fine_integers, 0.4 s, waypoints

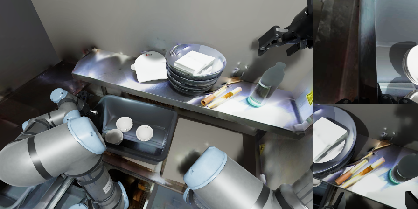R 374 -356 733, 50 0 -87, 2 -100 1, 87. L 572 406 164, 35 -24 -90, -26 -95 16, 10. Camera -91 1 974, 69 0 -72, 2 -100 2
37396,-35605,73343,30310,265,8121,8706,57233,40615,16370,28618,-3316,5692,977

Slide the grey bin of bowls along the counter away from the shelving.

37396,-35604,73342,30311,265,8121,8707,50211,25068,16806,28854,-2152,5828,4
